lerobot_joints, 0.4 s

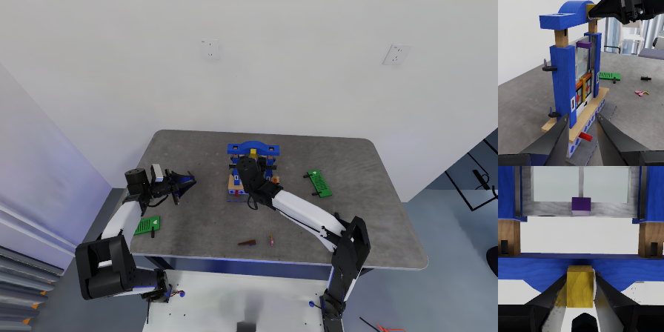R joints 51 102 88 -5 47 -165, 430 1 310, 97 2 -26, -2 100 0, 20. L joints 17 78 47 1 76 30, 342 229 243, 49 -86 -14, -87 -49 1, 22. Camera -105 -5 890, 64 3 -77, 5 -100 1
{"right_j1.pos": 51.1, "right_j2.pos": 102.2, "right_j3.pos": 88.2, "right_j4.pos": -4.9, "right_j5.pos": 47.2, "right_j6.pos": -165.2, "right_grip.pos": 22, "left_j1.pos": 16.7, "left_j2.pos": 78.0, "left_j3.pos": 46.6, "left_j4.pos": 1.4, "left_j5.pos": 75.6, "left_j6.pos": 30.0, "left_grip.pos": 25}

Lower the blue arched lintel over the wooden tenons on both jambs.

{"right_j1.pos": 51.1, "right_j2.pos": 102.2, "right_j3.pos": 87.8, "right_j4.pos": -4.6, "right_j5.pos": 47.2, "right_j6.pos": -165.2, "right_grip.pos": 0, "left_j1.pos": 16.7, "left_j2.pos": 78.0, "left_j3.pos": 46.6, "left_j4.pos": 1.4, "left_j5.pos": 75.6, "left_j6.pos": 30.0, "left_grip.pos": 26}
